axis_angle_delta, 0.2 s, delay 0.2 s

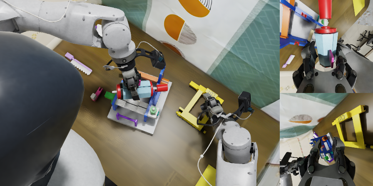R 511 -231 151, 58 58 -58, -28 -52 -81, 36. L 371 -11 229, -22 -39 -89, -65 -63 43, 62. Camera 113 -203 1105, 28 19 -94, 55 -83 0

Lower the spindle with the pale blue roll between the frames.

right gripper: 3.7
left position: 2.1 0.9 -2.7; rotation: 0.23 -0.75 -0.62 18.4; gripper: 2.1
